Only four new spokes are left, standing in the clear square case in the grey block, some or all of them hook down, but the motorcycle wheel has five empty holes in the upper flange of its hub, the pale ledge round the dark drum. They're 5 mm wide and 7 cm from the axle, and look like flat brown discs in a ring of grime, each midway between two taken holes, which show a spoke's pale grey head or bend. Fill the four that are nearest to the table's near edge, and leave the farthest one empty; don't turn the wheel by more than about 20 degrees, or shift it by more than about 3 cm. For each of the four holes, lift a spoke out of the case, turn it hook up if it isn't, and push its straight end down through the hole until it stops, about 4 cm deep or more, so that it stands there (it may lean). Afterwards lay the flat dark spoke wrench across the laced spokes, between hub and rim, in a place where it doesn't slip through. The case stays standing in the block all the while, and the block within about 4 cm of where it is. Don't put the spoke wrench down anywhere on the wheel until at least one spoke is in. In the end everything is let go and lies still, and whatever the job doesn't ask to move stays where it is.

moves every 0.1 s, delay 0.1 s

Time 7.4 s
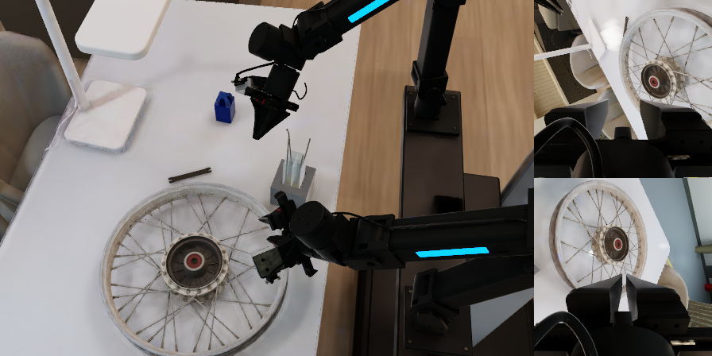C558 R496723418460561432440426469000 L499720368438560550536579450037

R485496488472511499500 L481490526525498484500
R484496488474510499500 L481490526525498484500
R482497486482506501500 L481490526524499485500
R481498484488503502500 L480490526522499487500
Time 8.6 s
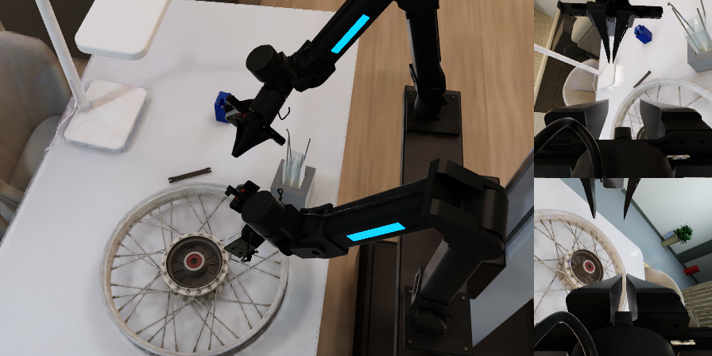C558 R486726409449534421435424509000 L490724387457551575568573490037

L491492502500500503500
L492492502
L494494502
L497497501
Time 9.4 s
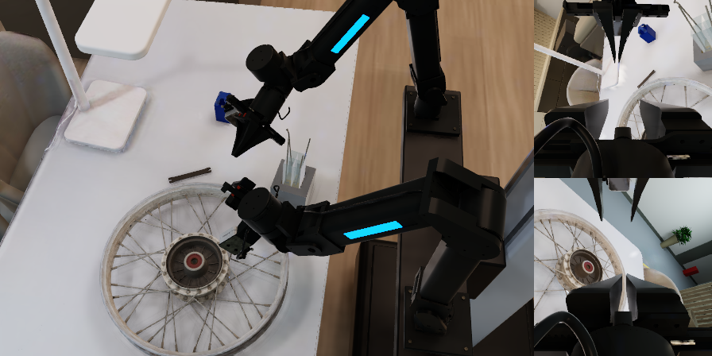C558 R486725409449533420436424509000 L488722387456550575566574490037

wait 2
R503501502503499501526
R506502503506498503526
R515504508513496506519
R521505511519494508500
R525508514524492510500
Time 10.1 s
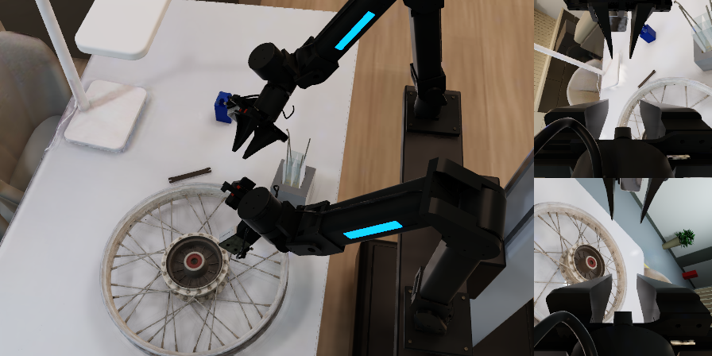C558 R489726411451539422440420498026 L488722388456550575566575490037

R527510515527492511500
R529511516528491511500
R528510516528491511500
R528510516527491511500
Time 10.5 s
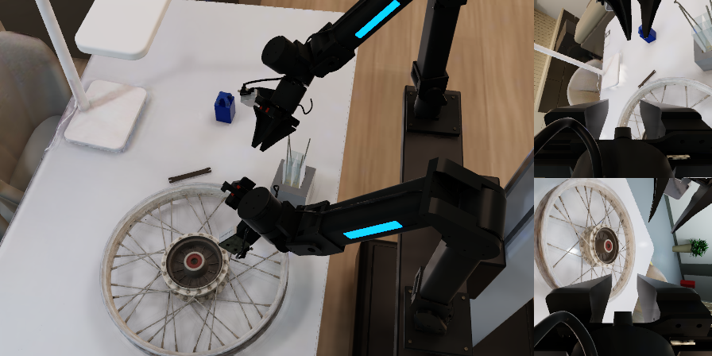C558 R499728416452555432453418467026 L488722388456550575566575490036

R528510516527491511500
R528509516528491512500
R527508516528491512500
R527508517528491512500
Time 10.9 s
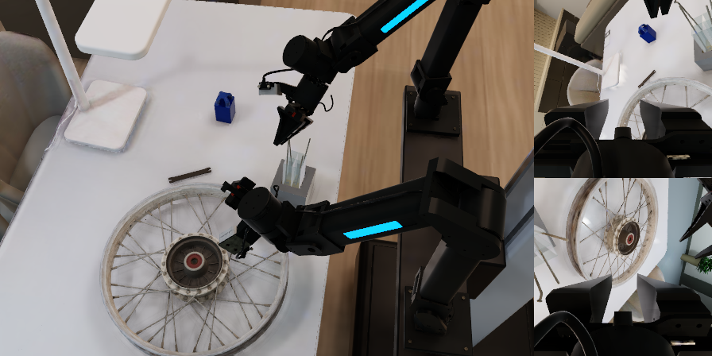C558 R509731421450568447471429436026 L488722388456550575566575490036

R527508518527491511500
R526508518527492511500
R526507518528492511500
R525507519528492512500
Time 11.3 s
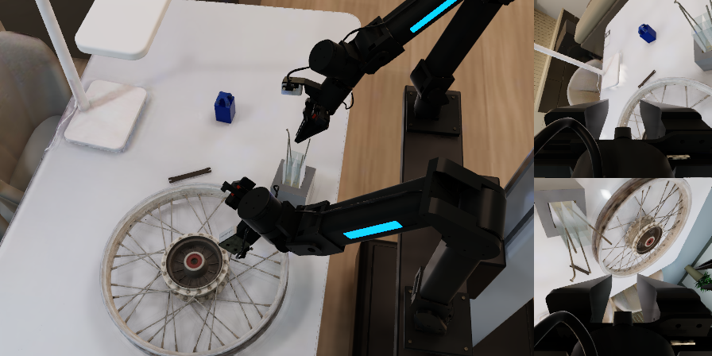C558 R520733427445575464489451414026 L488722388456550575566575490036

R525506519528492512500
R524507519527492511500
R523506519526493511500
R515511515521495509500
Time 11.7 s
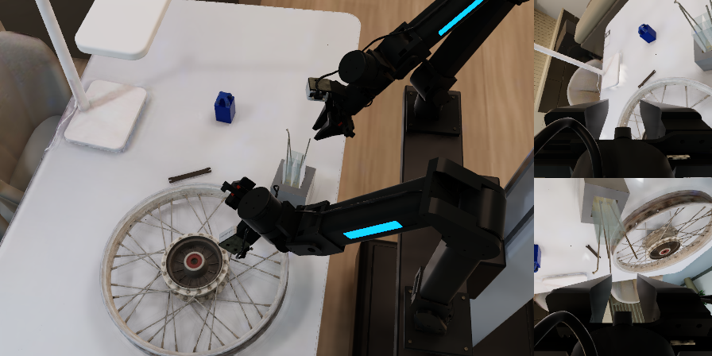C558 R529736432437575482505481402026 L488722388456550575566575490036

R507515512516497507500
R497517506508499505500
R490518502503500504500
R489512500500501503500
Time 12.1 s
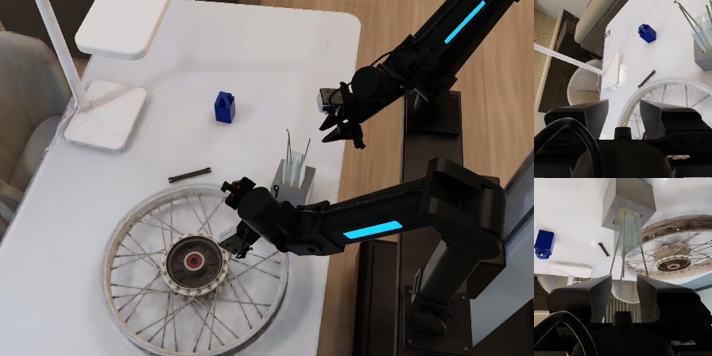C558 R532743436433574492511500401026 L488722388456550575566575490036

R491506499499501503500
R495501499
R498499500
R499498501
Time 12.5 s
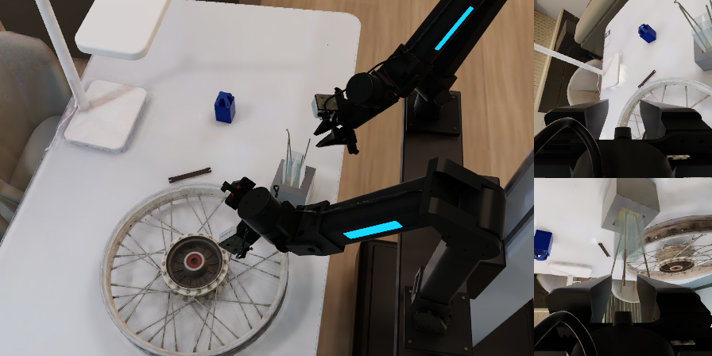C558 R530746435432573492511500401026 L488722388456550575566575490036

hold
hold
R495503500
R490507499
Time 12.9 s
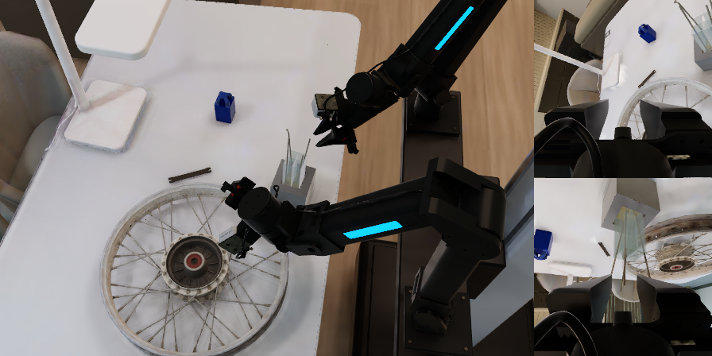C558 R529746435432573492511500401026 L488722388456550575566575490036

R486511498
R483512497
R485509497499500502490
R489505498499500502490
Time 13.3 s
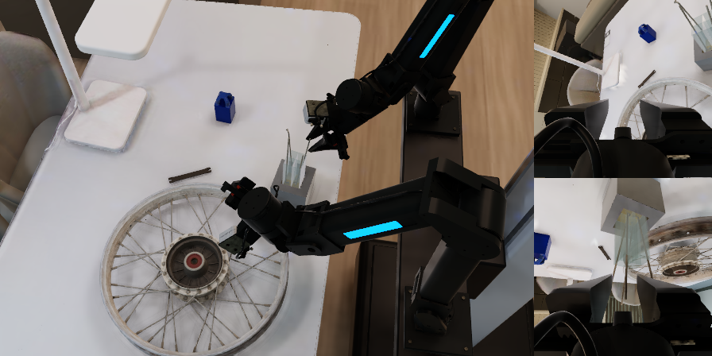C558 R525751435433574493510500401024 L488722388456550575566575490036

R494501499499500502494
R498499500
R500499500500500500483
R501500500500500500483
